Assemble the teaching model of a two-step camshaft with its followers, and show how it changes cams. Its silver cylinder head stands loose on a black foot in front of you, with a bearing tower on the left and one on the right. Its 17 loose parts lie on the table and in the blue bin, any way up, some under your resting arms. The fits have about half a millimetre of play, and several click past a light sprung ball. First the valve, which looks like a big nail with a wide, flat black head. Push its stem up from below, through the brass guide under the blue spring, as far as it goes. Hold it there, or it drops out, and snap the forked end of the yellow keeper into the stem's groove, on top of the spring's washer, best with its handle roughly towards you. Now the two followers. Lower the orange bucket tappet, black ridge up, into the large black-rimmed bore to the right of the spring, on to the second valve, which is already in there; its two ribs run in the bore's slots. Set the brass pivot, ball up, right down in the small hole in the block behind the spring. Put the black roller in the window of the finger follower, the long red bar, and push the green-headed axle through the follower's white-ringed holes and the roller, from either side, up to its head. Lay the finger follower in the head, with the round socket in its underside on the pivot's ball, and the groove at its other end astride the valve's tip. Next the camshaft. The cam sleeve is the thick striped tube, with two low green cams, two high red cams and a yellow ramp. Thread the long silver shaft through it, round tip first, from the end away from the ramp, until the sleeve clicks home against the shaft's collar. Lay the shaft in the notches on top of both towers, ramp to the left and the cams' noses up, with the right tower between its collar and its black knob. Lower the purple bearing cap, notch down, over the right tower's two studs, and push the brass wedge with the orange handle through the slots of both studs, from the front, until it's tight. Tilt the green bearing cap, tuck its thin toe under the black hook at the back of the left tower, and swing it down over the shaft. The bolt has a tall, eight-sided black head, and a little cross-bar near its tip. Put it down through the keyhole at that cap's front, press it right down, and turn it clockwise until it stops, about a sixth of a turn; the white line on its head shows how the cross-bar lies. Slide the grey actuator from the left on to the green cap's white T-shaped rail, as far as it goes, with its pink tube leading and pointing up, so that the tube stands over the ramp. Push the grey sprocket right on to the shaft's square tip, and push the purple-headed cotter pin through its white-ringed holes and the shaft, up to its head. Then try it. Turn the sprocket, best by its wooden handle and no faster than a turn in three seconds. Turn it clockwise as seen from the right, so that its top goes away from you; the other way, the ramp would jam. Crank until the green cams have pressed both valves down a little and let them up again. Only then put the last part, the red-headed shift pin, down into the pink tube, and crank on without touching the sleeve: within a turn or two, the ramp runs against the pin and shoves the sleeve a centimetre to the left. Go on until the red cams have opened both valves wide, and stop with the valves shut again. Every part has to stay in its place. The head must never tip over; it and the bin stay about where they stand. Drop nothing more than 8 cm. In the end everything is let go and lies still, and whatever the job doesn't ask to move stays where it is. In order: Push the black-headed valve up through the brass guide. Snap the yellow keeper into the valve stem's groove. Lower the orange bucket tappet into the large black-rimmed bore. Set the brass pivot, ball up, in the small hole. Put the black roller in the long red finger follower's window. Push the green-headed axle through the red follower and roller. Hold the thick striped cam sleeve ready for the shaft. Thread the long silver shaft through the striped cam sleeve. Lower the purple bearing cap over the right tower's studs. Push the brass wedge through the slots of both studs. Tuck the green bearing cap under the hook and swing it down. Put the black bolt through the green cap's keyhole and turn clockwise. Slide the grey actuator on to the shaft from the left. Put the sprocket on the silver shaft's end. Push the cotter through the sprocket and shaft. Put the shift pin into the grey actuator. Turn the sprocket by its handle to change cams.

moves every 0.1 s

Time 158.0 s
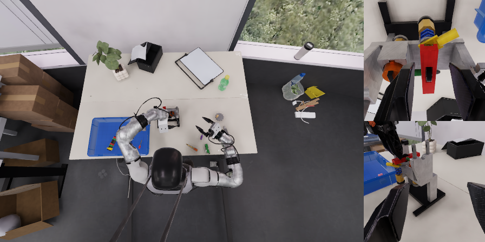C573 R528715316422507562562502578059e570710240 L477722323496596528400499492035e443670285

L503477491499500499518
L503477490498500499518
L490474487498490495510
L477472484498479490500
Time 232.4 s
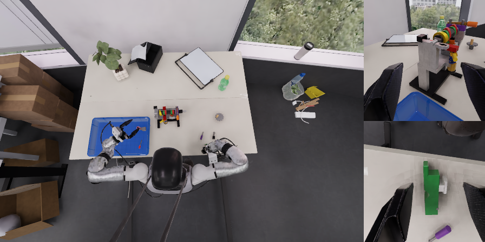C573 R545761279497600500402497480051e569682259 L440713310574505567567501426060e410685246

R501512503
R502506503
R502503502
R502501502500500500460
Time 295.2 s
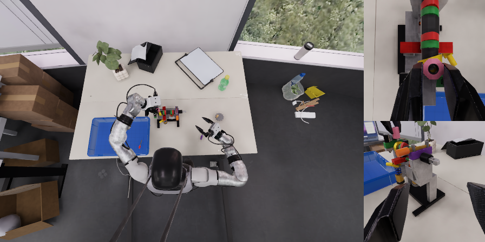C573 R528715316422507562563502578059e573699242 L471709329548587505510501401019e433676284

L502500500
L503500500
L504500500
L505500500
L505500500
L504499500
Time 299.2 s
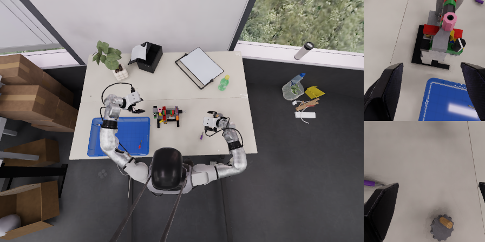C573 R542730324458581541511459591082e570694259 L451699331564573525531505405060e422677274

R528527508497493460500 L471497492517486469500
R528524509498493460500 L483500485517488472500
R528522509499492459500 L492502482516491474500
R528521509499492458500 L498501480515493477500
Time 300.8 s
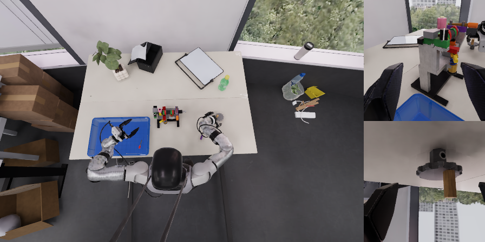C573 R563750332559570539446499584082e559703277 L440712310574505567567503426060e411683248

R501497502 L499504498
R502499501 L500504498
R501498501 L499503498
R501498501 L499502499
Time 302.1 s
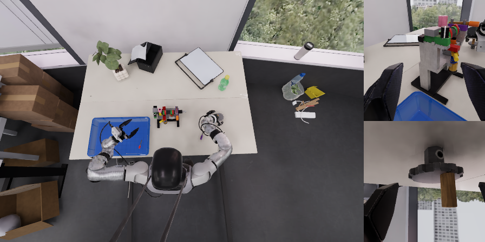C573 R567754336559569541445497583082e558703278 L439713310573505568568502427060e411683248

R510516505
R509513503
R505508501
R501506499
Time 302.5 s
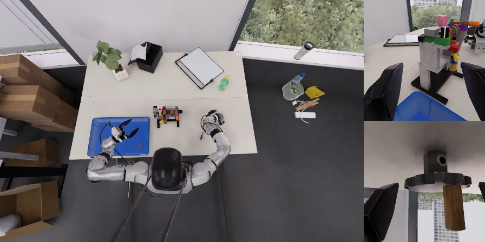C573 R569756338559569541445497583082e557705279 L439713310573505568568502427060e411683248

R499505498499501500462
R499504498499500500462
R499504498499500500476
R500503498499500500486
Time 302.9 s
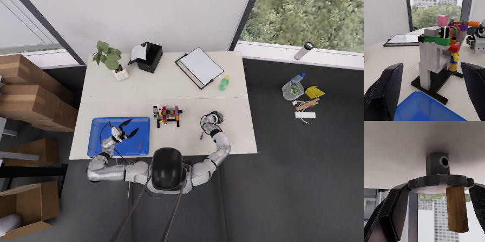C573 R569757338559569541445497584059e557705279 L439713310573505568568502427060e411683248

R500503498499500500486
R500503498499500500486
R500498498
R500493498
R500484498
R499476501
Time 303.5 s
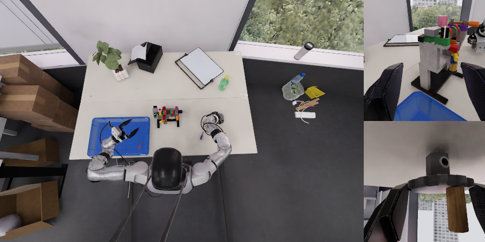C573 R570755337560570540445499584059e558704279 L439713310573505568568502427060e411683248

R497480503
R497489503
R498495502
R499495503
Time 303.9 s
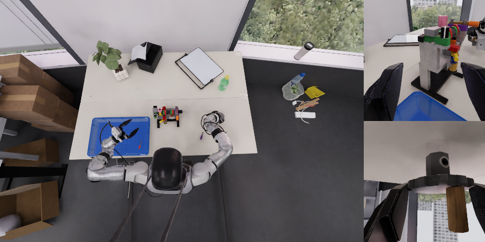C573 R569752337559570540445499583059e558702278 L439713310573505568568502427060e411683248

R499494503
R500494503
R500496502
R500497501
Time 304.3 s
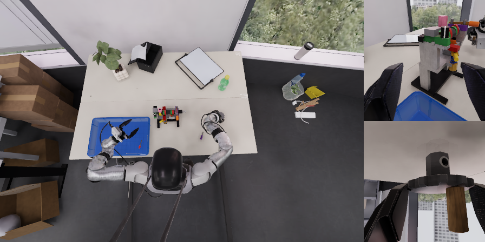C573 R569751338559570540445498584059e558702278 L439713310573505568568502427060e411683248

hold
hold
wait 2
R496499501500501506490
R492497501499502511490
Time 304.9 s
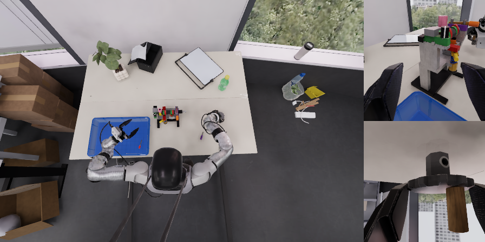C573 R569750338557572540446496584059e559701278 L439713310573505568568502427060e411683248

R477494501497502524490
R465491501496503534490
R453485499495502543490
R444481499495501547490
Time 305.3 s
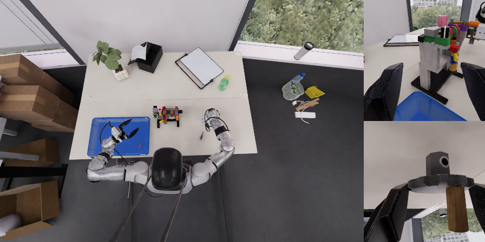C573 R557746338527590535454480586059e560698278 L439713310573505568568502427060e411683248

R437473498497499550490
R434467497498497552490
R435460495501496553490
R437456494503495554490
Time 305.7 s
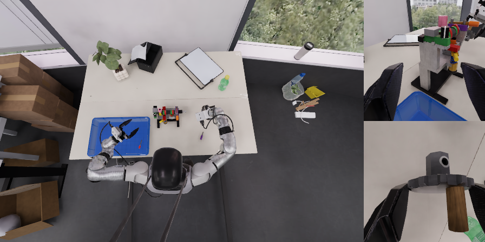C573 R537736337471590534472458586059e561697276 L439713310573505568568502427060e411683248

R447456493506496550490
R455457494509496545490
R468465495509497534490
R477473496508498525490
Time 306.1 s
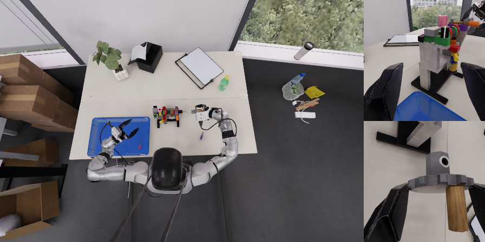C573 R524725335433564539493443582059e564700272 L439713310573505568568502427060e411683248

R487483498505499514490
R493490499503499507490
R496494500502499504490
R497496499
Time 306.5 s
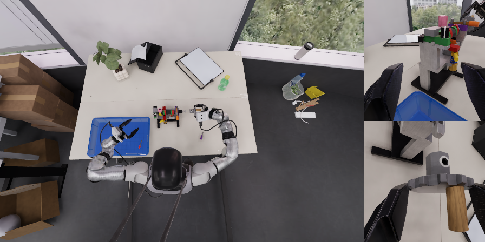C573 R522722335429557540497440580059e564701271 L439713310573505568568502427060e411683248

R498497500
R498498500
R498498500
hold
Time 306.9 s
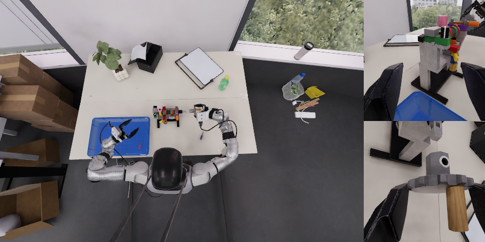C573 R522721335428556541498439580059e564701271 L439713310573505568568502427060e411683248

hold
hold
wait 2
R497500499
R495500499
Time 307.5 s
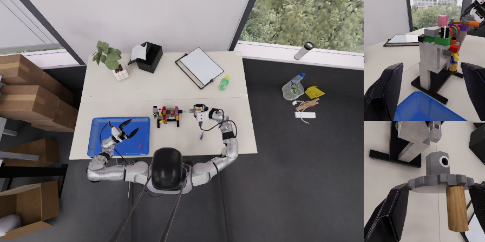C573 R521721335427555541498439579059e564701271 L439713310573505568568502427060e411683248

R493500499
R493500499
R492500499500500498490
R492501498
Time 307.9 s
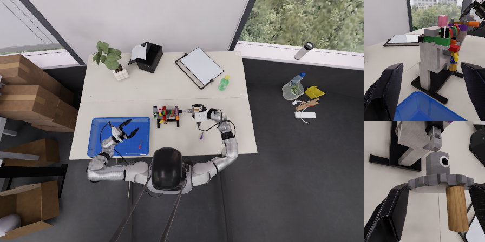C573 R518721334427555540498439580059e564701271 L439713310573505568568502427060e411683248

R495501499
hold
hold
hold
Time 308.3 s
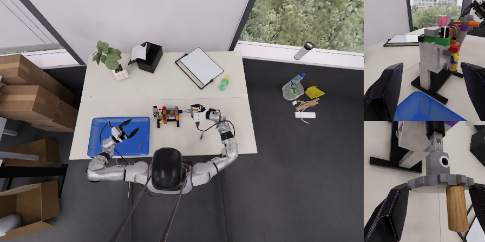C573 R517721334427556540498440580059e564701271 L439713310573505568568502427060e411683248

hold
hold
hold
R500499500500500500490
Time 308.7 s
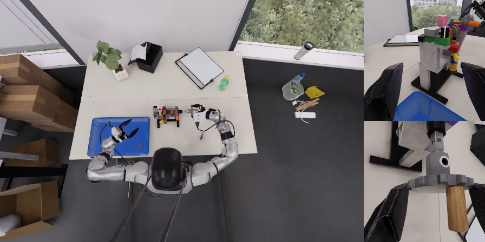C573 R517721334428556540497439579059e564701271 L439713310573505568568502427060e411683248

R498499500
R497499500
R496500500
R496500500
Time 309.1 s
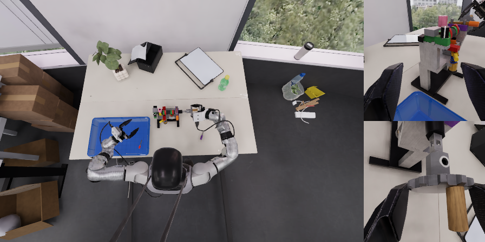C573 R517721334428556541498439579059e564701271 L439713310573505568568502427060e411683248

R496500499
R495500499
R496501500
R498500500
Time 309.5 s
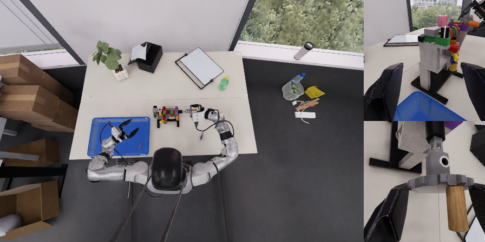C573 R516721334428556541497439579059e564700271 L439713310573505568568502427060e411683248

hold
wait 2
R495500500
R491500500
R489500499
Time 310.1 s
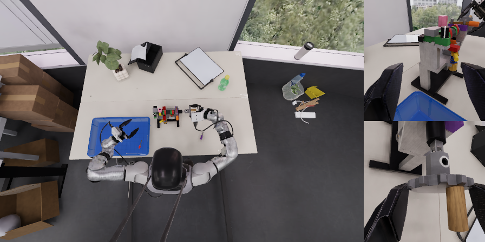C573 R514721334428556540497440580059e564701272 L439713310573505568568502427060e411683248

R489500499
R491500499
R493500500
R495500500
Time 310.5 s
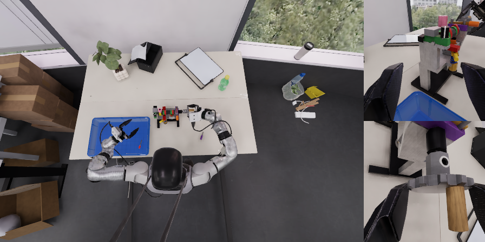C573 R512721334428556540498440580059e564701272 L439713310573505568568502427060e411683248

R496500500
R497500500
R498500500
hold
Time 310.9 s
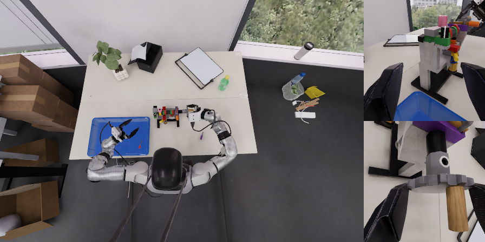C573 R511721334428556540498440580059e563701272 L439713310573505568568502427060e411683248

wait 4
R500500500
R501500500500500500519
R500500500500500500519
R501500500500500500514
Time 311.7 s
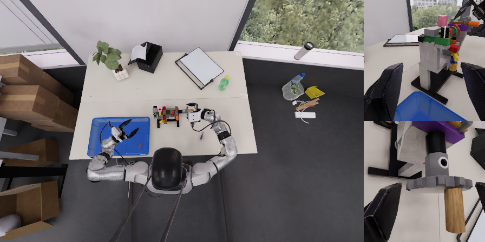C573 R511721334428556541498439579076e563701273 L439713310573505568568502427060e411683248

hold
hold
hold
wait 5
R503499499
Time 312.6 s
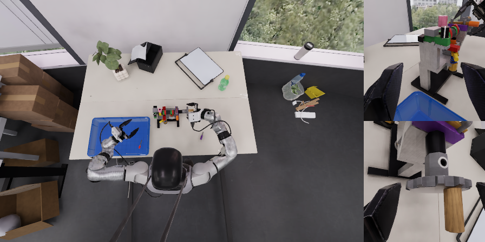C573 R511721334428556541497439579077e564701272 L439713310573505568568502427060e411683248

R505497498
R509493495
R512489492
R514487490
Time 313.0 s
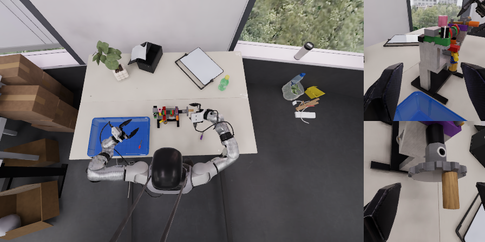C573 R515719332429557541498439579077e565699270 L439713310573505568568502427060e411683248

R514486489
R514481487500497498460
R513477485501495495460
R512475478502488484474
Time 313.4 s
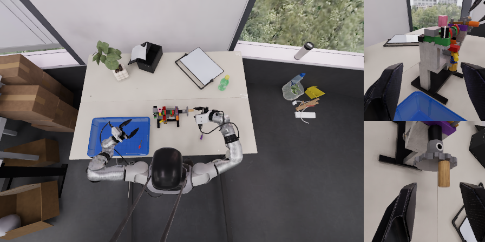C573 R521712328431561539491439579041e567694266 L439713310573505568568502427060e411683248

R512475471503482474493
R516490466504477465500
R521507463504475460500
R522532462503475458500
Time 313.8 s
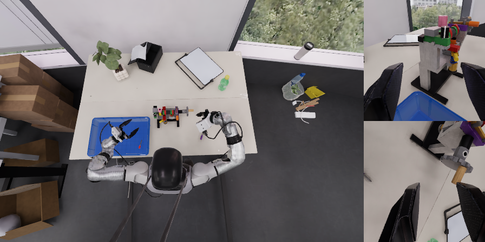C573 R526709316451583527447448567037e568688265 L439713310573505568568502427060e411683248

R521548463504475459500
R518562467503477464500
R515566471503479468500
R512565477503482473500e503502493
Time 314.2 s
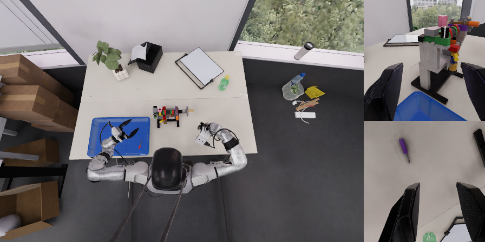C573 R532726306481596521417473549037e569688261 L439713310573505568568502427060e411683248

R512563480503485476500e502506498
R511557483501488481500
R508551486501491485500
R505535492501494490500
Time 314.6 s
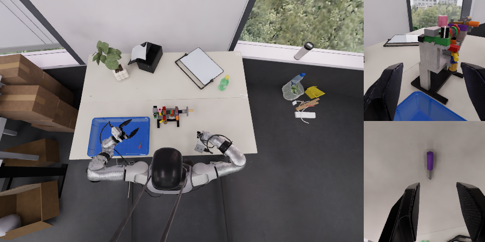C573 R535747299502598522406495534037e569692261 L439713310573505568568502427060e411683248

R503526494501496494500
R502514496500498497500
R501508496
R499504497
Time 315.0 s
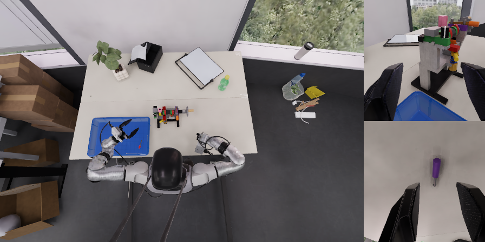C573 R536751299506597523405498532037e569694262 L439713310573505568568502427060e411683248

R499504497
R499504496
R499504497
R499503497
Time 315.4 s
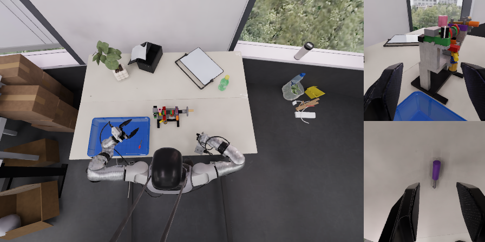C573 R536752298506597522405498531037e569694262 L439713310573505568568502427060e411683248

R500502498
hold
hold
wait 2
R501506502
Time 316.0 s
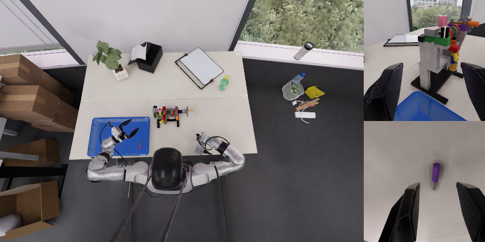C573 R536752298505597522405498531037e569695262 L439713310573505568568502427060e411683248

R501512505499502500500
R502517507499504500500
R502518508499504500500
R503519507
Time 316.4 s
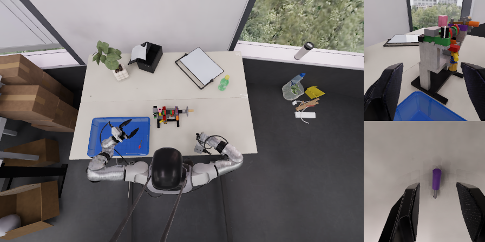C573 R536758300506598520406499534037e569698264 L439713310573505568568502427060e411683248

R502520506
R503516505
R502512504
R501506503
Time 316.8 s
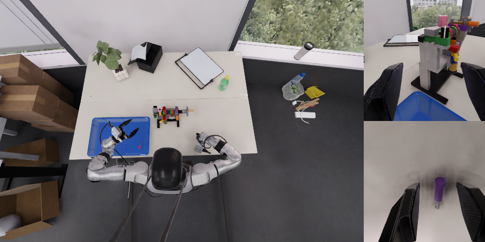C573 R537763301506598521406499535037e568701265 L439713310573505568568502427060e411683248

R500503501
R500503500499500500462
R499503500499500500462
R500503498499500500477
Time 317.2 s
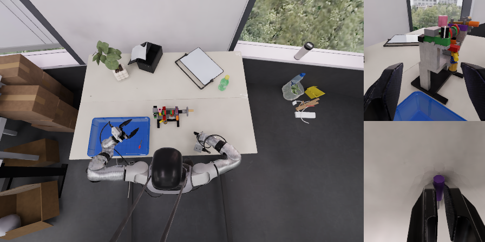C573 R536763302505597522406497534009e568701265 L439713310573505568568502427060e411683248

R501503497498500499491
R501503497498500500491
R502503497498500499491
R501498497
R502493498
R502484498
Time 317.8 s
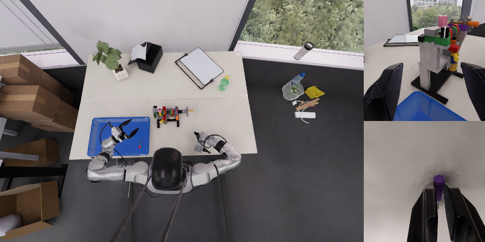C573 R537762301507598520406500534009e568700265 L439713310573505568568502427060e411683248

R499476500
R498482500
R497491500
R498497500
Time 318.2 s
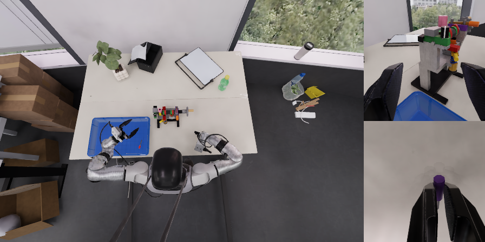C573 R537757301507598520406499534009e568698264 L439713310573505568568502427060e411683248

R499498501
R499498501
R499498501
R499498501
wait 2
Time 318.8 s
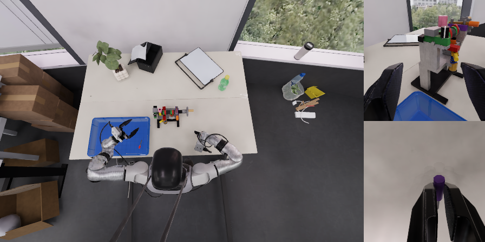C573 R537757302506598520406499534009e568698264 L439713310573505568568502427060e411683248

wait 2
R489498497500501507491
R478495495500501514491
R457488491500501527491
R442481488500501537491
